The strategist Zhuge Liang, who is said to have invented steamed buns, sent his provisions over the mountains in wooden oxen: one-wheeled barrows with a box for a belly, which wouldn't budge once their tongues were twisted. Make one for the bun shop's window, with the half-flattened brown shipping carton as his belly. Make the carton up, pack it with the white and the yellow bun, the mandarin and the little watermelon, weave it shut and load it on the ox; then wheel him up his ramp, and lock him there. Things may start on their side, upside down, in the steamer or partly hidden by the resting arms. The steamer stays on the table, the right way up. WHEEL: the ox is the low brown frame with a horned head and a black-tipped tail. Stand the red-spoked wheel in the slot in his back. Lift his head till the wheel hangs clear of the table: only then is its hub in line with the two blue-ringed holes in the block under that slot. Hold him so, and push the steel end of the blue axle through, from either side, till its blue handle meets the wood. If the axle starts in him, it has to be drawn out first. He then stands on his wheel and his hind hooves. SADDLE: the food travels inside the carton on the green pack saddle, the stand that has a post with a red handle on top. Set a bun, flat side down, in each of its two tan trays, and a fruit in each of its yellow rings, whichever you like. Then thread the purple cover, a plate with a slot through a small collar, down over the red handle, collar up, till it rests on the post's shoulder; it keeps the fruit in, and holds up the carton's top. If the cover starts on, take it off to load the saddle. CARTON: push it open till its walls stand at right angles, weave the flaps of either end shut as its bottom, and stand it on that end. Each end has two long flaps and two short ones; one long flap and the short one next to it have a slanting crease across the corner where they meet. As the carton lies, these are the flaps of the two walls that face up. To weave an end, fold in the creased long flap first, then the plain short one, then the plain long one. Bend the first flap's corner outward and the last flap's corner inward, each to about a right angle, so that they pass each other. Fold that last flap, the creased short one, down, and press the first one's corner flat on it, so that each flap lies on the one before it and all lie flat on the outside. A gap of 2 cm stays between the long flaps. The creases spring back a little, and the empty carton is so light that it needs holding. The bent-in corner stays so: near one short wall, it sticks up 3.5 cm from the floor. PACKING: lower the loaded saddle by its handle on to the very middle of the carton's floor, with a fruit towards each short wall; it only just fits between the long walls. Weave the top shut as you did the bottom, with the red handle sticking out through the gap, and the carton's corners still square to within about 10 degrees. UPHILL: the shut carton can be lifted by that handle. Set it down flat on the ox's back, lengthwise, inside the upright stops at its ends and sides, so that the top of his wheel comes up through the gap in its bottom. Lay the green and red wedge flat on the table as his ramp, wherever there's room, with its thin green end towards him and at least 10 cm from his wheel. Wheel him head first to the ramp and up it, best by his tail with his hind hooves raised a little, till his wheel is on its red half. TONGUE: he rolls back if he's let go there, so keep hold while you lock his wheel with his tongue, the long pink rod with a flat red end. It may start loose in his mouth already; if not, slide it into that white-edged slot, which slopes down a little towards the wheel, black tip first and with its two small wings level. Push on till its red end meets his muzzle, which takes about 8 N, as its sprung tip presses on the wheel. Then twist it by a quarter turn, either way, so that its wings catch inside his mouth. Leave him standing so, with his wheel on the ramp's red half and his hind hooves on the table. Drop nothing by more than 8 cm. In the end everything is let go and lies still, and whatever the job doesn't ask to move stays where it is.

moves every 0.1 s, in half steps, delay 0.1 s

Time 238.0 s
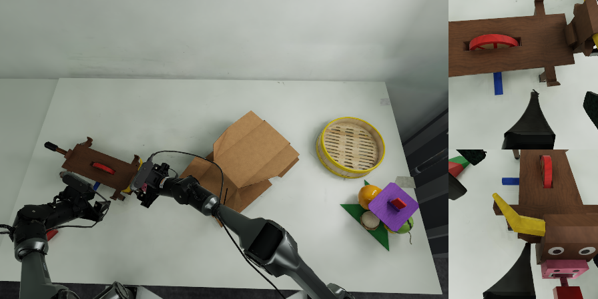C565 R430715320427562529537500593068 L407706302529583547587498450054

R546494483496500495500 L571470461513516495500
R560486476495500494500 L571472464512518496500
R567478473494500491500 L561484474508518506500
R564470474494500491500 L551494486503516509500
R560464476494498491500 L538504497500514517500
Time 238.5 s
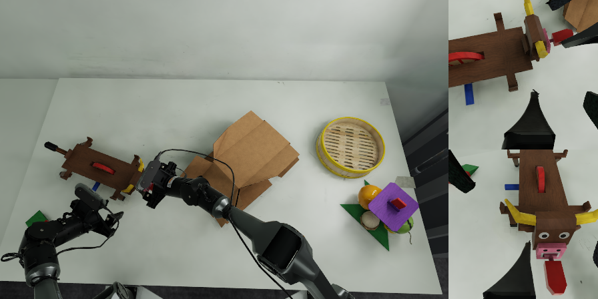C565 R438704317426559531539500592068 L420701295535581548580502440054

R557464474492498490500 L529512503500512522500
R550478476491498489500 L519512508501508523500
R559488485490500486460 L519514511503508524500
R569494492489500485460 L525518513506510526500
R558512494489500485460 L518512513506506519500
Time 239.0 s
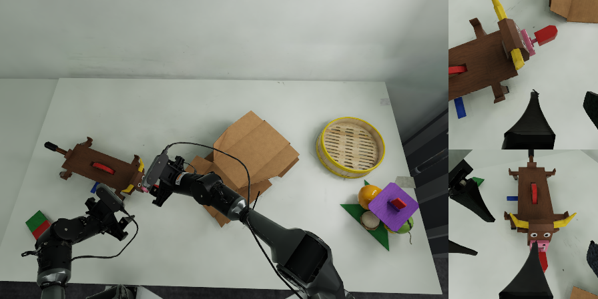C565 R447689316426559532539499592035 L426705294526586543572512432054

R566524507489502485465 L518510513510504517500
R576534514489504485478 L523510513513504516500
R582538518489504485500 L524510514513506516500
R583542524489506485500 L526512515515506513500
R585546525487506486500 L527512517519506511500
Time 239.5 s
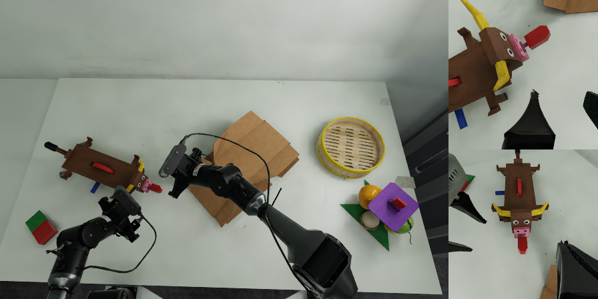C565 R460685321429561535544499590000 L431709295519587546566523429054

R587550526487504486500 L532512517520506509500
R565550516486502488500 L523504516518502505500
R563550514486502488500 L529506518519502501500
R568552518486502488500 L541510518521504495500
R581556524486504488500 L550516520523506492500
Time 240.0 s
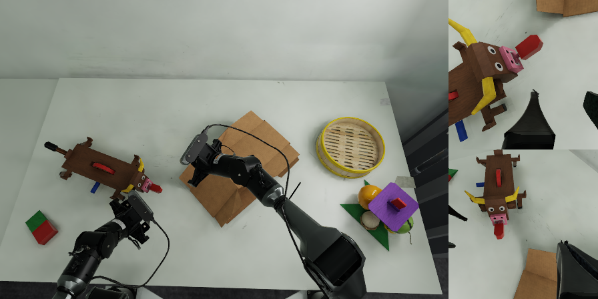C565 R473687329432563538548499588000 L437713296517583553562533429054

R565552516488502489500 L539510517519506494500
R564552513488502489500 L539512517516506491500
R567552515485502490500 L544516518515506489500
R578552520485504490500 L551522518515506486500
R562550512487502491500 L540514516512504486500
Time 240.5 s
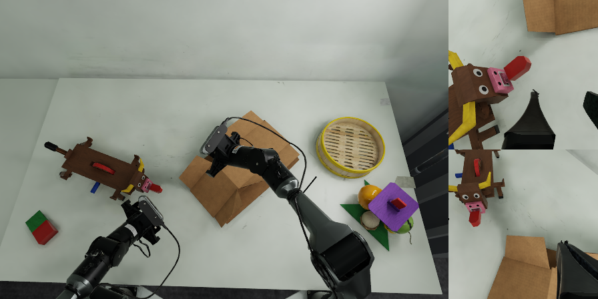C565 R487690338436565542553498585000 L445717298524576560561536430054

R561552511485502490500 L539510515511504488500
R564554513484502491500 L539510515509504487500
R576556521484504491500 L544514514509504484500
R559554514484502491500 L534510511506502487500
R559556514484502491500 L535510512506504485500
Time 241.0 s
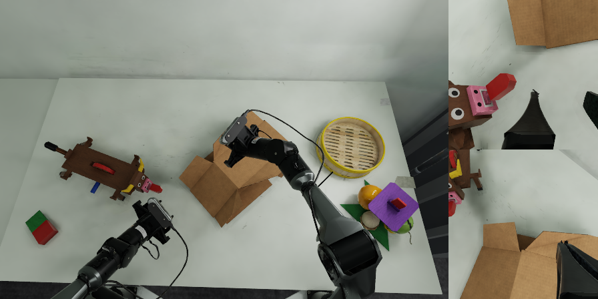C565 R500692345441567545558497581000 L451721299531572562562535430054

R562556516484502491500 L542514512507506483500
R573556524484504491500 L552520512506508480500
R556552517485502494500 L545512509505506482500
R557552515485502494500 L542508510504504481500
R561554518485500494500 L540510508500504478500
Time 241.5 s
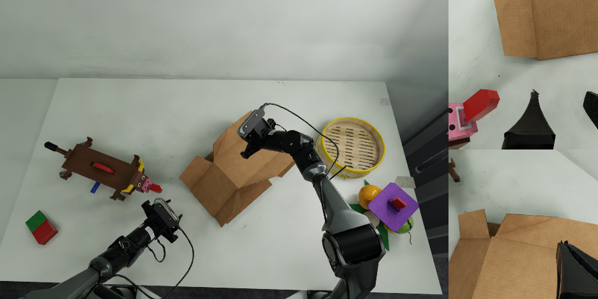C565 R512695352445569547562497578000 L458724301538567563564530429054

R569554523483502493500 L545514509499504477500
R554552513485502494500 L537508506498504482500
R554552513485502494500 L534508507498502479500
R562554516485502494500 L537508506495502475500
R572556523483502493500 L541510507493504471500
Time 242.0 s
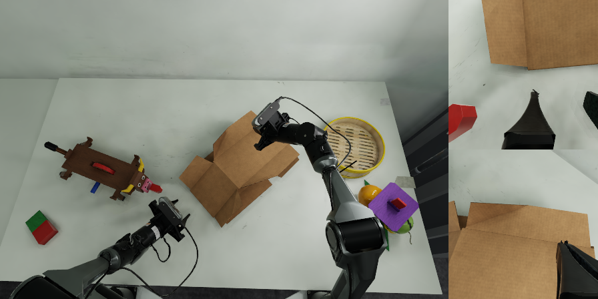C565 R524697360448570549566497575000 L464728301547564560565520427054

R559554514483502493500 L534506507496504478500
R557558513483500493500 L529502508495502479500
R560560515483502493500 L528500509495502479500
R571564520482504495500 L528500512494500477500
R553560508483502496500 L525496513498502482500
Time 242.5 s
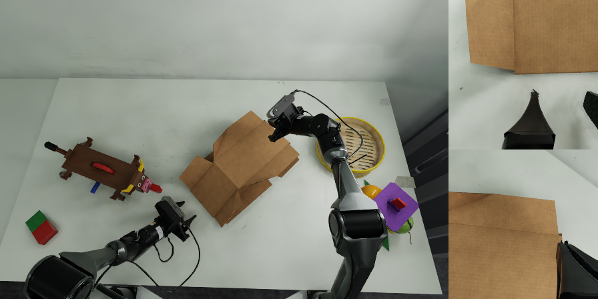C565 R537700368452572551570496571000 L468731301556562555566507426054

R549568507483500496500 L523494513499502484500
R543572505483500496500 L523492513500502486500
R539572503483498496500 L521492512500502486500
R529578496485498497500 L516492511502502490500
R515578489485496497500 L514490512503500492500
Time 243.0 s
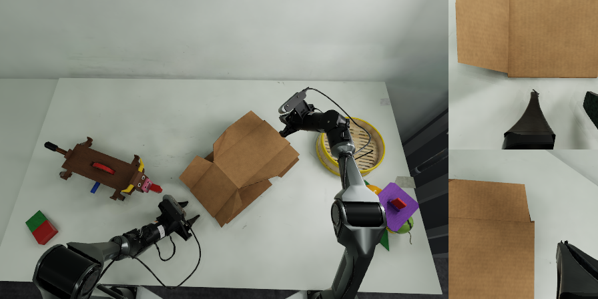C565 R547706373455573551573496569000 L471732301560560553566500425054

R506576485487496498500 L511490512505500493500
R504572483486498500500 L511490512505500493500
R503566482484498501500 L511490512503500495500
R502564480484498501500 L509488511503500495500
R502564480484498501500 L509490511503500495500
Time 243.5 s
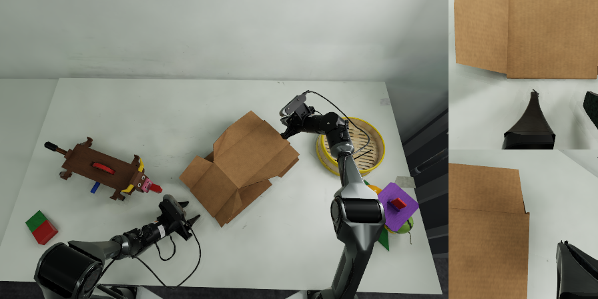C565 R547711374456574551572495569000 L471732301560560553566500425054

R500564478486498500500 L509490511503500495500
R500566478486498500500 L510490510503500495500
R500566478484498501500 L509490508
R498558479484498501500 L508490510
R499552477484498501500 L508490510
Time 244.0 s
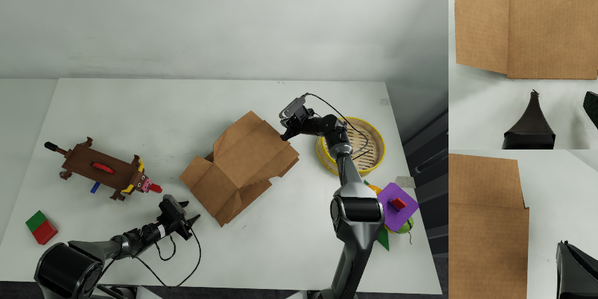C565 R548715374456574551572495569000 L471732301560560553566500425054

R499548477486498503500 L510490510503500495500
R499548477486498503500 L510490510
R499548477484498501500 L508490510
R499546477486498500500 L508490510
R500546478484498501500 L508490510
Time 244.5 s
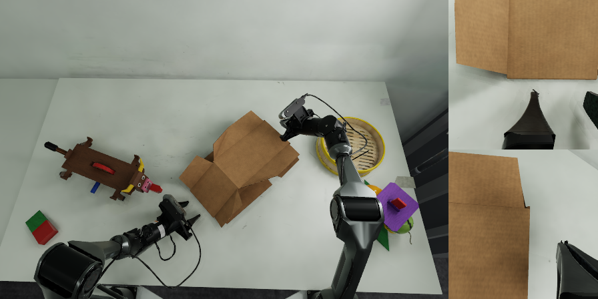C565 R548715374456574551572495569000 L471732301560560553566500425054

R500546478484498501500 L510490510
R500546476484498501500 L509490508
R500544476484498501500 L508490510503500495500
R499544477486498500500 L508490510
R499544477484498501500 L508490510
R500544476484498501500 L510490510
R500544476484498501500 L510490510
R500544476484498501500 L510490510
R500544476484498501500 L508490510
R500544476484498501500 L508490510
R499540480487498501500 L508492510
R499528484490498500500 L509492508
R498514492494498501500 L507492507
R499506494 L507492507
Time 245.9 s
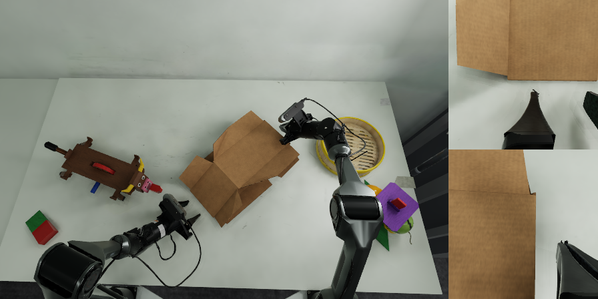C565 R548720372456576548572499569000 L471732302560559553566500425054

R499506494 L507492507
R499506494 L507492507
R498506496 L506492509
R499506494 L506492509
R498506496 L507492507
R498506496 L507494507
R498506496 L507494507
R498504496 L507492507
R498504496 L507492507
R498504496 L508492506
R498504496 L507492507
R499504497 L507492507
R498504496 L505492506
R498504496 L507492507
R498504496 L507492507
R499502497 L508492506
R498502496 L508492506
R499502497 L505492506
L504494508
L505494506
L508492506
L508492506
L505494506
L505494506
L505494506
L508494506
L508494506
L505494506
L505492506
L505494506
L505494506
L505494506
L508494506
L508494506
L507494505
L505494506
L505494506
L505494506
L505494506
L505494506
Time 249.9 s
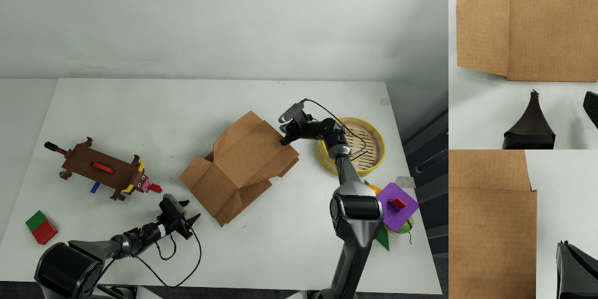C565 R548720371455576547572500569000 L471731302561559554566500425054

L505494506
L504496505
L504496505
L505496503
L513502514
L520510521
L524514529
L526514530
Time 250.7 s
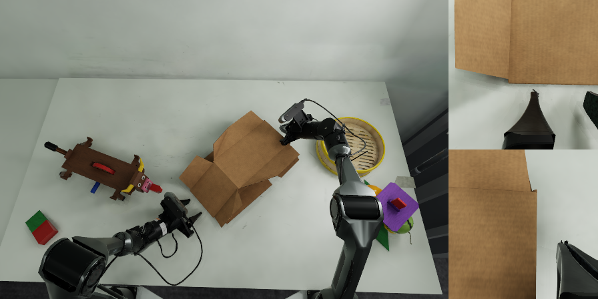C565 R548720371455576547572500569000 L473733304560559553567499426054

R487500494 L518508523
R477500487 L513500514
R466490479 L510496507
R459472479 L508496506
R454450478 L507496505
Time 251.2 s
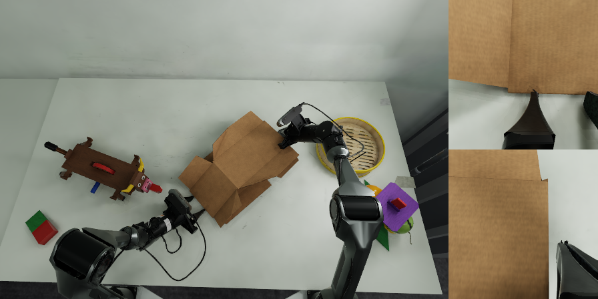C565 R545722367455578544571502570000 L475735306560559554567499426054

R455442476 L507496505
R454444471 L507496505
R449452465 L507496505
R441460459 L507496505
R437466454 L507496505
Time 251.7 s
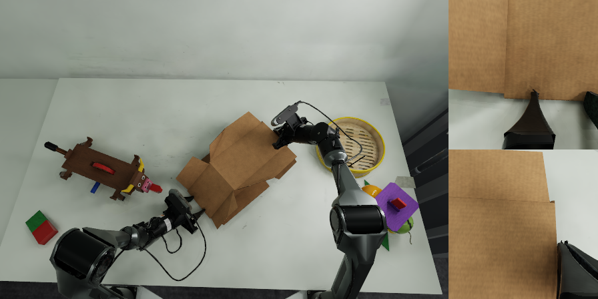C565 R540712364457576549574498567000 L475735306561559554567499426054

R437476451497494501500 L507496505
R438484452496492499500 L505496503
R440494453494492501500 L504496505
R441500452493492500500 L502496504
R440504449492492502500 L502498504
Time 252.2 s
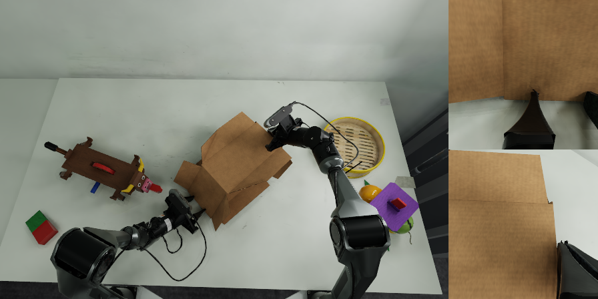C565 R534705360458574552575496566000 L475734307561558554567499426054

R437510447490490500500
R437514444490490500500
R435520443488490499500
R439526443488490499500
R441530445488490499500
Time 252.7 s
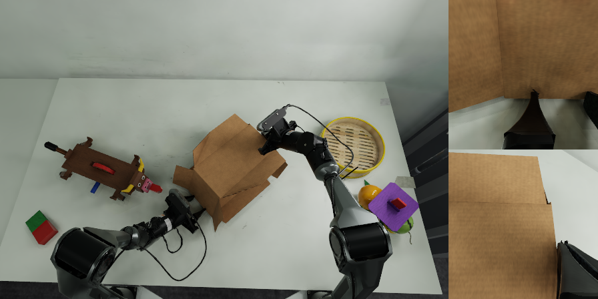C565 R527702355457573554575496566000 L475734307561557554567499426054

R455534452487490498500
R467530463487492498500
R483524476490492498500
R493518483490494498500
R498514489492494497500
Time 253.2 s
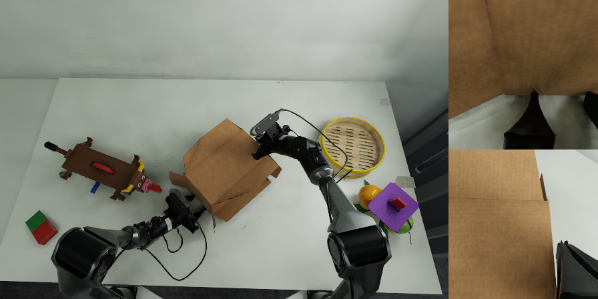C565 R523703352456574551574498568000 L475734307561558554567499426054

R502508497492494497500
R505500503496496499500
R505496503
R505494506
R508488510
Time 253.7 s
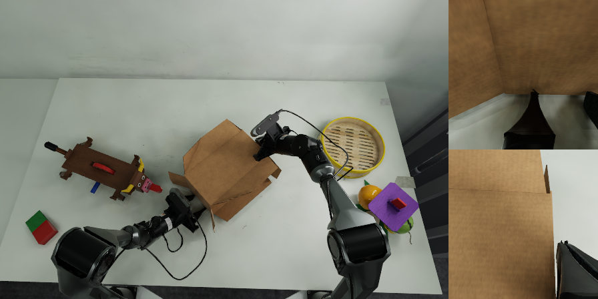C565 R524705351455577546572501570000 L475734307561558554567499426054

R508486513 L498502496
R508486513 L498502496
R503490509
R502492508
R500492507
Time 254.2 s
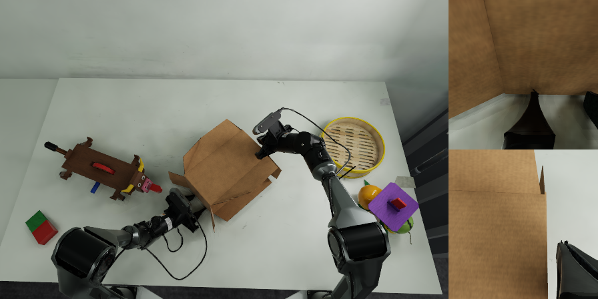C565 R525704352455577545572502570000 L475734307561558554567499426054

R501492506
R501492506
R501492506
R501492506
R501492506
R501492506
R501492506
R501494506
R501496503
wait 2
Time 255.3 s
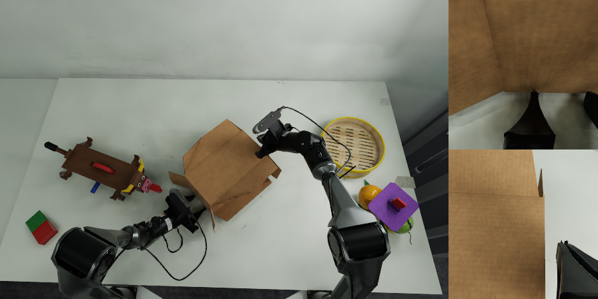C565 R525703352455576546572501570000 L475735307561558554567499426054

hold
R506488495 L492492494
R512480489 L483486486
R524458475 L481478482503500502500
R534438465 L480474484507500507500
R539432454 L484474491511498512500
R541434448498500499500 L488476496514498519500
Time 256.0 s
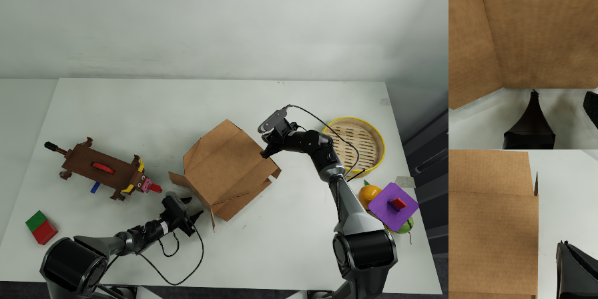C565 R530694349455576547571499570000 L473730304560557556566504425054

R535448453 L491482499512496518500
R530460450497504498500 L493474500514496522500
R528466446496506499500 L493466500517494524500
R522484437494512498500 L493456500516494526500
R516498431494518498500 L493452503513492524500
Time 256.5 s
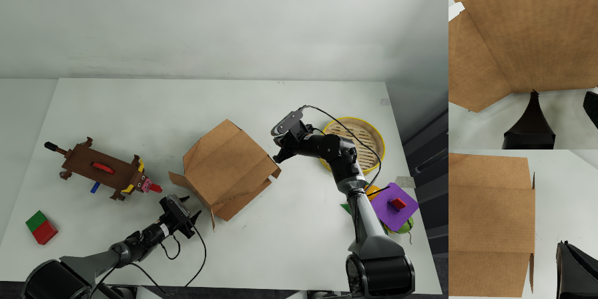C565 R536685339457577547573499568000 L471724303551558564565523427054

R513512421497522498500 L497448505504492515500
R510516419501526498500 L502446504499494509500
R506512439503520499500 L503456502495496504500
R506510439506518499500 L506452499491498496500
R506510431509518501500 L508442498487500491500
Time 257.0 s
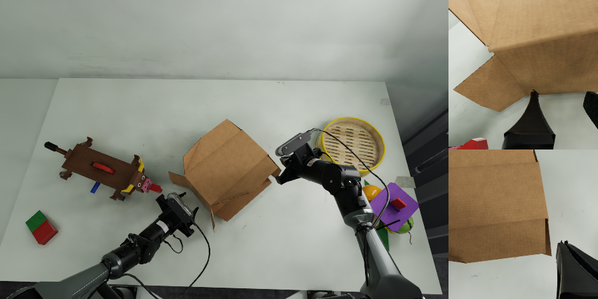C565 R540687324466579551583499556000 L470715304544560566565529430054

R504510437509516501500 L507446500488500489500
R506510436510516502500 L504452501488500489500
R507512430514516505500 L503456499488498489500
R507510437513514506500 L504462501488500489500
R507510434516512509500 L504450501487500484500
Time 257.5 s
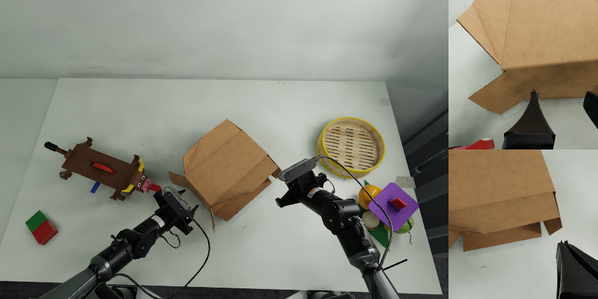C565 R541690309471575559588497547000 L471706304548562562567520428054

R507510430518510510500 L506436499485502480500
R504510445516508509500 L507442497486504481500
R504510445519506511500 L509444497489506478500
R506508439523504513500 L509446497490508476500
R507508434526502515500 L517450504488510479500
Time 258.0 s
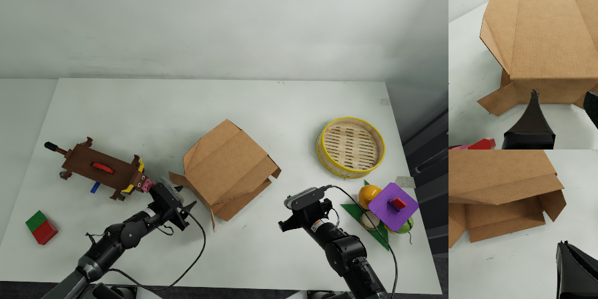C565 R543692296470566569591498541000 L471697304555561556568506427054

R504508437525500517500 L526456511487510484500
R503506453521500515500 L539472525480512494500
R499504466518500513500 L547490537473512503500
R498500482513500509500 L550498547470510511500
R498500492507500505500 L550502547470508518500
